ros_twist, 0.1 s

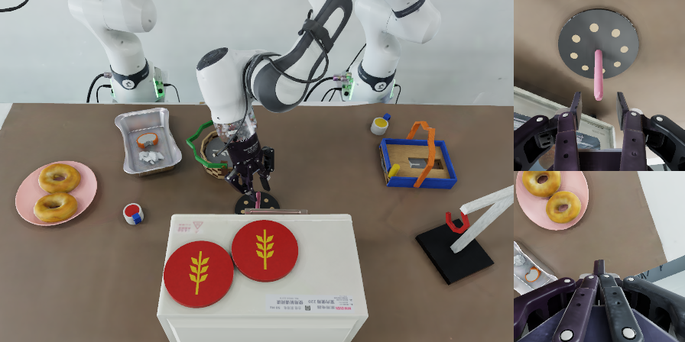R 349 -592 317, -2 0 -100, -42 -91 0, 0. L 528 2 85, 31 30 -90, -69 73 0, 41. Camera 1059 -40 887, -59 4 -80, 2 100 3

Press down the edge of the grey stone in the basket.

right_twist: {linear: {x: 0.011, y: 0.273, z: -0.140}, angular: {x: 0.00, y: 0.00, z: 1.06}}
right_gripper: {position: 0.000}
left_twist: {linear: {x: -0.066, y: -0.002, z: 0.055}, angular: {x: -0.48, y: 0.47, z: 0.69}}
left_gripper: {position: 0.027}
